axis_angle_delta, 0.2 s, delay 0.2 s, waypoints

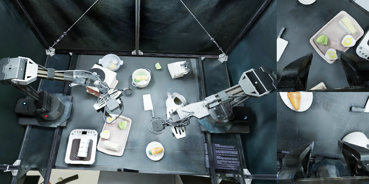R -96 -204 129, 1 -1 -100, 96 28 1, 58. L -31 96 130, -42 -35 -84, -63 78 -1, 58. Camera -320 -19 1040, 41 0 -91, 3 -100 2

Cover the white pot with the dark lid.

right position: 0.1 -0.1 0.0; rotation: 0.74 0.56 0.37 0.2; gripper: 5.8
left position: 9.4 7.0 5.7; rotation: 0.40 -0.30 0.86 24.6; gripper: 4.7
